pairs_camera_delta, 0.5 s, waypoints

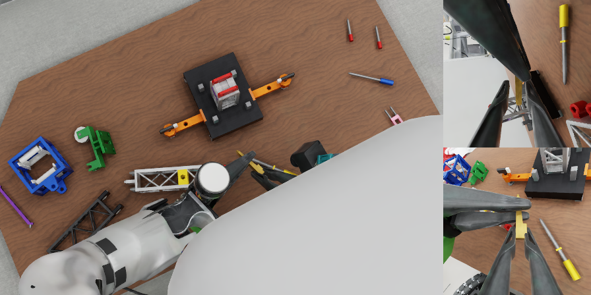R 56 34 731, -72 -39 57, 68 -55 48, 9. L 36 24 735, 69 -56 47, -24 44 87, 18. Camera 817, 0 -17 -99

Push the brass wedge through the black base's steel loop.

R: position x=+0 y=+0 z=+0 rotation rx=+0.0 ry=+0.0 rz=+0.1 grip=-9 | L: position x=+6 y=-4 z=+4 rotation rx=-0.3 ry=+0.1 rz=-0.1 grip=+1
